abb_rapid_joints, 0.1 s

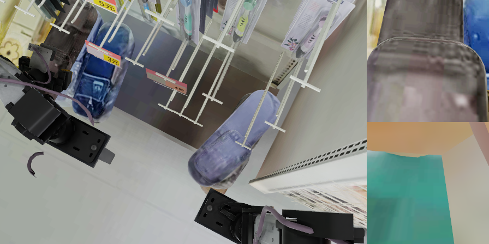R joints -65 91 94 -59 -47 -47, 267 -514 797, 83 -2 -56, -4 -100 -2, 94. L joints 75 181 58 49 36 61, 159 458 176, 62 7 -78, 13 -99 1, 93. Camera -11 -84 1477, 16 8 -98, 46 -89 0
T_ROB_R: MoveAbsJ [-65.0,91.3,93.6,-59.3,-47.4,-46.9], vmax, fine, tool0;
T_ROB_R: g_MoveTo 94.0;
T_ROB_L: MoveAbsJ [75.2,180.8,57.8,49.5,35.9,61.5], vmax, fine, tool0;
T_ROB_L: g_MoveTo 93.4;

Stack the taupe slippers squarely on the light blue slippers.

T_ROB_L: MoveAbsJ [74.7,179.7,57.5,49.8,33.7,61.4], vmax, fine, tool0;
T_ROB_L: g_MoveTo 94.0;
